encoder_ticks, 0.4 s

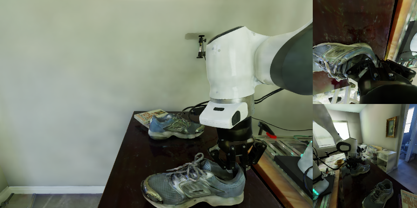R joints 20 -6 -11 -164 7 147 -88, 290 66 84, -21 8 -97, -98 -3 21, 21. Camera 483 389 384, 6 -94 -33, -100 -7 1
2275,1980,1921,180,2132,3717,1044,21

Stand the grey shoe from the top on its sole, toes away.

2275,1983,1924,184,2120,3712,1054,47
